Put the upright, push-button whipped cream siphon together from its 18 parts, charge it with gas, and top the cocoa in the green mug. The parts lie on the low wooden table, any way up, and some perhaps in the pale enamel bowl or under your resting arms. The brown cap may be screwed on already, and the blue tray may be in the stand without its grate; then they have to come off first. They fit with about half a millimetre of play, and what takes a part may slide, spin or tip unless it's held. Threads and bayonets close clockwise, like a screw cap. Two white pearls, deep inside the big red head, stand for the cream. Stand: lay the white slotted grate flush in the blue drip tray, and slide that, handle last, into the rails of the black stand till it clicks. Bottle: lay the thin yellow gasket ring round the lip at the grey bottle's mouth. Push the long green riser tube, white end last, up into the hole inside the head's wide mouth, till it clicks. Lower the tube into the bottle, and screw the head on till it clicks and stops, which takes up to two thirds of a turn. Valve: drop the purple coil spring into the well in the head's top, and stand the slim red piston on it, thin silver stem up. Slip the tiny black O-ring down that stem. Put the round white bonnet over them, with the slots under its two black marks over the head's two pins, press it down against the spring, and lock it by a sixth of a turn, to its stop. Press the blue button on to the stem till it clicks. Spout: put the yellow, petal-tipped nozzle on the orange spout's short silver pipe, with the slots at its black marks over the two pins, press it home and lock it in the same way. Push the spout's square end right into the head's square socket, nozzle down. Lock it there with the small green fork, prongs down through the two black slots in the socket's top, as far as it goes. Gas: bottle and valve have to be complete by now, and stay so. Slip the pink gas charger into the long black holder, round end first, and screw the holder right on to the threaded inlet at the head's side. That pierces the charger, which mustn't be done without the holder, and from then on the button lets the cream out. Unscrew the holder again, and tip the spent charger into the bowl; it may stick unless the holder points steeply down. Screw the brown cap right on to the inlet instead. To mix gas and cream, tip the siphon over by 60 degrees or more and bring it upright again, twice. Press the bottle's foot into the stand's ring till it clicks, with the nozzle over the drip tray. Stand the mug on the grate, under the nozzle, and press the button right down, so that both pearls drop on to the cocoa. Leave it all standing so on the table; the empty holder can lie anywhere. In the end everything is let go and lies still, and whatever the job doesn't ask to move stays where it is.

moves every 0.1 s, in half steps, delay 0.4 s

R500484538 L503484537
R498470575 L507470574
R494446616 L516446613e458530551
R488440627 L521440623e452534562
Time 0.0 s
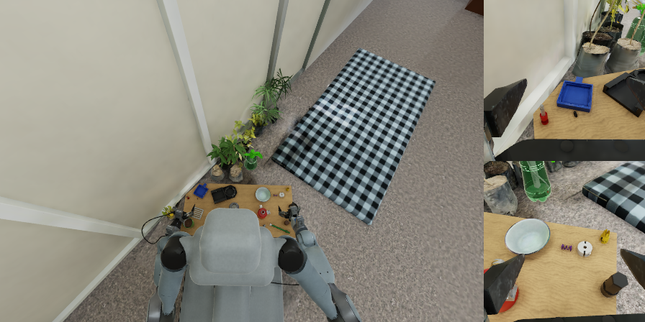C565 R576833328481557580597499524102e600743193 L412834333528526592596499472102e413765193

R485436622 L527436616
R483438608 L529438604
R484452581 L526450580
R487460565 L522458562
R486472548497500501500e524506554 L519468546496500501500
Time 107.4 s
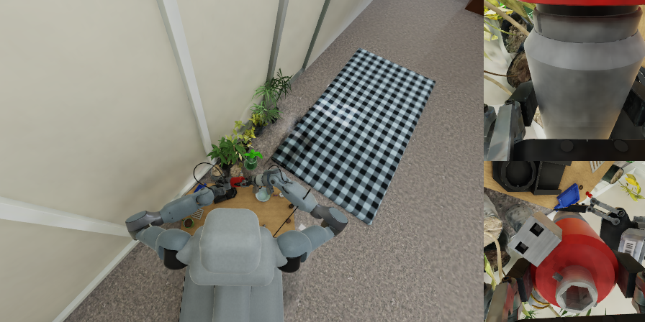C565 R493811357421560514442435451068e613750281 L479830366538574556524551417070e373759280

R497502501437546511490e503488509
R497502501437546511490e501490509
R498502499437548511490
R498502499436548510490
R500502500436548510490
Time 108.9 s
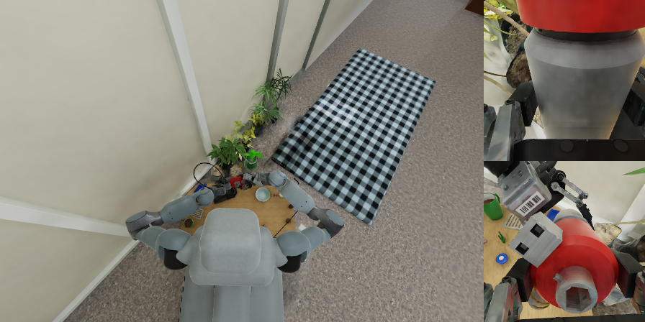C565 R491812358421559514520504598068e610756279 L479830366538574556524550417070e373759280

R500504494436544510490e536424545
R500504494434546508490
R500504494434546508490
R499504491438544509490
R499502491439544512490
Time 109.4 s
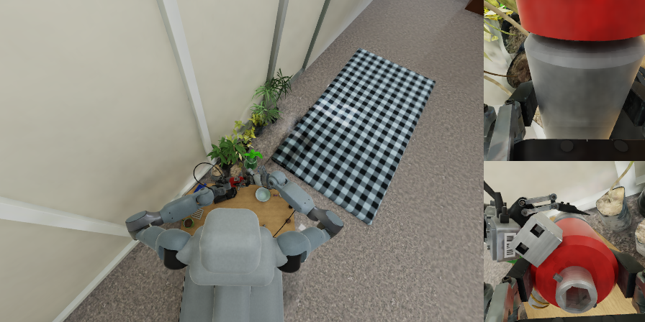C565 R491812358420558516554557562068e610756279 L479830366538574556524551417070e373759280

R496500492439544512490e504486506
R494496492439544512490e505484510
R493496489466522508490
R493494489491504503490
R492494491
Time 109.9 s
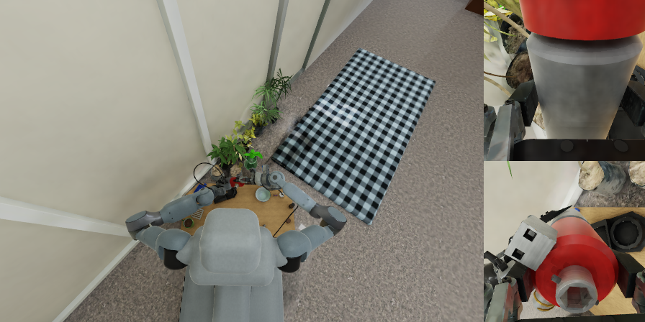C565 R492813359422560516560580495068e613751282 L479830366538574556524550417070e373759280

R490494491
R490494491
R492494491
R492494491
R492494491
R492494491
R492494491
R492494491
R492494491
R492494491
R492494491499498504533
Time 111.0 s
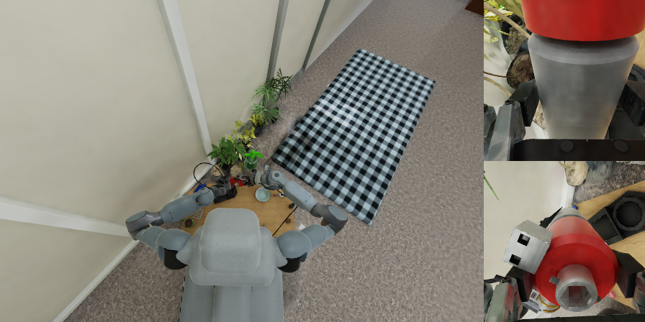C565 R492813358423561516557579477068e613749283 L480830366538574556524550417070e373759280

R492494491499498504533
R498500499502500501526
R505506504501500498508 L506498496
R507506504 L506498496
R508506507 L504498495
R508506507 L504498495
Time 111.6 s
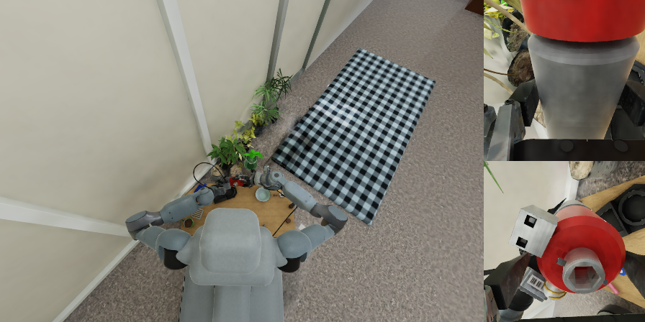C565 R490812357421559515555580477099e613749283 L478831367537574556524551417070e373759280

R506506506 L506498496
R506506506 L506498496
R506506506 L506498496
R508506507 L506498496
R508506507 L506498496
R506504506 L506498496
R506504506 L505498497
R506504506 L503500497
R505504504
R505504504
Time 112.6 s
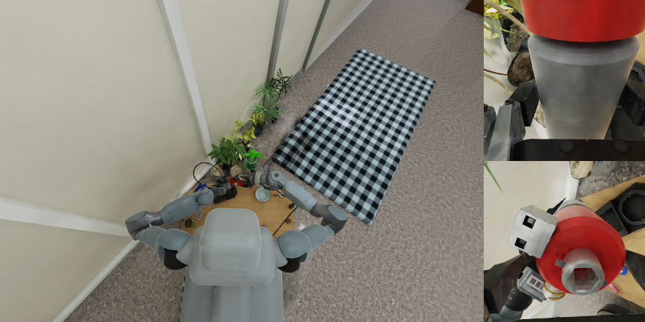C565 R490812356421559514556580477100e613749283 L479830366538574556524551417070e373759280

R505504504
R503504503
R503504503
R503502503
R503502503
R503502503
R503502503
R503502503
R503502503
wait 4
R525482495
R549464491
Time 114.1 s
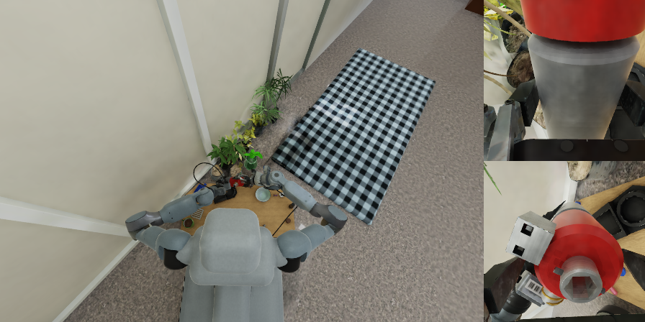C565 R491812357421560514556580478100e614748282 L479830366538574556524551417070e372759279

R564450491 L520516479496496480490
R560446490 L540534456495492458490
R562464485513496498500 L545558435492488449490
R565482481525490495500 L544568430491486444490
R559520469541482490500 L548566430491486442490
R553546467555476486500 L546570431491486444490
R546560456556474485500e521462450 L543568434490488448490
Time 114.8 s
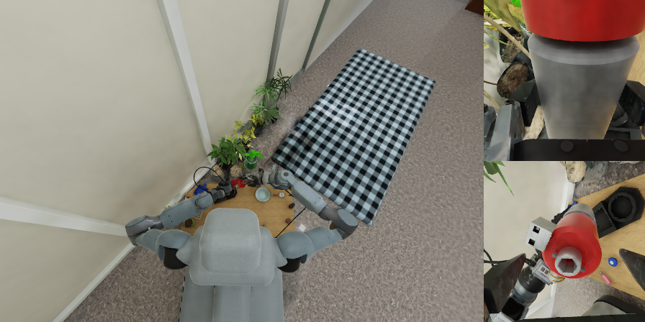C565 R505803355422560516557580481100e621739275 L487834359553563557539541418070e374763271

R547560459554476482500e518460458 L540564437491488451490
R549564453553474480500 L530556447493490462490
R547564452552474477500 L525550456494494473490
R549566453550474474500 L512530477496498486490
R548564455550476474500 L504516489e513508485
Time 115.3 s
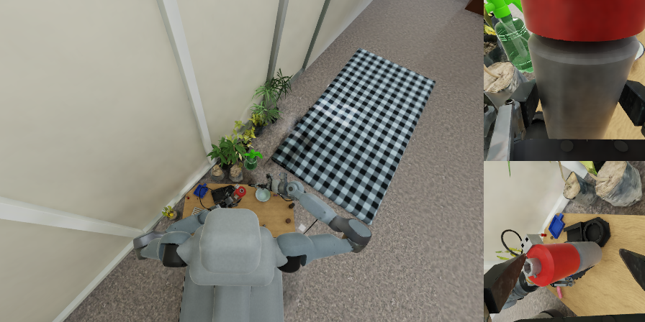C565 R520813350426559531567568531100e627731262 L501845344572532562562510422070e381773257

R552564458549476474500 L499504496e504502489
R552566458545478471500
R544554468537484476500 L504502495
R533544471527488482500 L504502495
R518526483512494489500 L501500496
